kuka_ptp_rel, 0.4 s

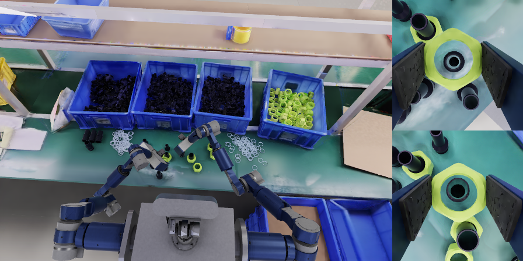R joints -42 113 69 -56 9 85 -17, 523 63 114, 27 31 -91, 76 -65 0, 48. L joints -112 -90 136 -119 -16 108 -10, 435 156 99, 29 -29 -91, -71 -70 0, 47. Camera -110 -19 1246, 55 1 -84, 5 -100 3

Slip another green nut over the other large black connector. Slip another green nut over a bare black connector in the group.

R: PTP_REL {A1 -0.02, A2 0.14, A3 0.12, A4 1.40, A5 -0.08, A6 -1.42, A7 -0.71}
R: GRIP(41.8)
L: PTP_REL {A1 0.68, A2 0.35, A3 0.06, A4 0.10, A5 0.35, A6 -0.78, A7 0.28}
L: GRIP(41.9)
